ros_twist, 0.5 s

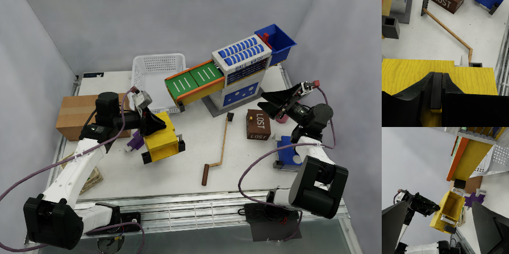R 338 -282 282, 76 65 8, 23 -14 -96, 83. L 283 89 251, 28 -92 -28, -92 -34 20, 12. Camera -141 10 932, 51 -3 -86, -7 -100 -1

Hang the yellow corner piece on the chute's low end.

right_twist: {linear: {x: 0.000, y: 0.000, z: 0.000}, angular: {x: 0.00, y: 0.00, z: 0.00}}
right_gripper: {position: 0.084}
left_twist: {linear: {x: 0.104, y: 0.030, z: 0.050}, angular: {x: -0.08, y: -0.27, z: 0.10}}
left_gripper: {position: 0.000}
